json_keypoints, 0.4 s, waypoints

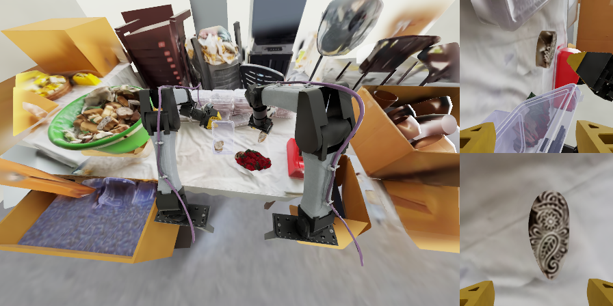R 426 -75 88, 30 -16 -94, -48 -88 0, 54. L 448 154 108, 6 -90 -42, 2 -42 91, 48. Camera -77 4 569, 57 11 -81, 12 -99 -5
{"right": {"points": [390.1, -55.8, 201.0, 443.7, -42.0, 88.2, 408.2, -107.3, 87.8]}, "left": {"points": [440.9, 262.3, 159.0, 448.6, 139.5, 138.7, 447.2, 168.3, 77.3]}}

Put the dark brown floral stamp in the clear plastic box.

{"right": {"points": [391.9, -60.4, 212.8, 449.3, -49.8, 101.3, 411.2, -115.2, 101.3]}, "left": {"points": [440.7, 262.7, 159.0, 448.9, 139.9, 138.7, 447.4, 169.1, 76.8]}}
